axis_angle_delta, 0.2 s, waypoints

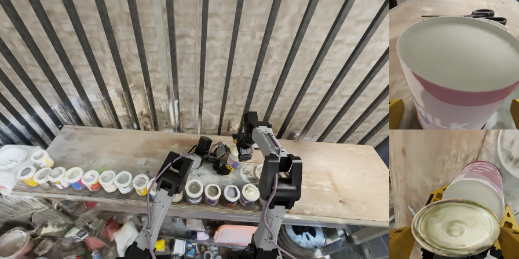R 442 -216 125, 30 11 -95, -94 -13 -31, 73. L 441 -191 22, -6 -95 -29, -99 3 11, 94. Camera -105 36 872, 68 -4 -73, -5 -100 1

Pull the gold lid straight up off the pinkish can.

right position: -0.6 1.3 0.9; rotation: 0.14 -0.69 0.71 10.6; gripper: 6.2
left position: 0.2 2.2 5.1; rotation: -0.27 0.95 0.15 6.1; gripper: 9.4
